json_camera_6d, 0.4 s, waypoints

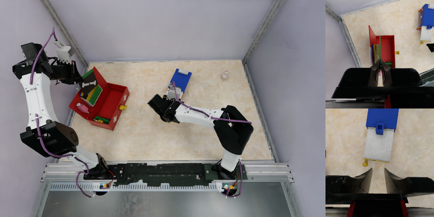R 39 -4 888, 16 -36 92, 96 26 -7, 38. L -389 -141 758, 31 -25 92, 94 22 -26, 4. Camera 862, -3 -48 -88
{"right": {"position": [0.039, -0.004, 0.888], "rotation": [0.211, -0.897, -0.388, 0.964, 0.256, -0.067], "gripper": 0.038}, "left": {"position": [-0.389, -0.141, 0.758], "rotation": [0.135, -0.943, -0.304, 0.941, 0.218, -0.259], "gripper": 0.004}}

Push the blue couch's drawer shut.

{"right": {"position": [0.047, 0.018, 0.906], "rotation": [0.128, -0.938, -0.321, 0.975, 0.178, -0.132], "gripper": 0.038}, "left": {"position": [-0.393, -0.134, 0.764], "rotation": [0.141, -0.942, -0.305, 0.943, 0.222, -0.250], "gripper": 0.000}}
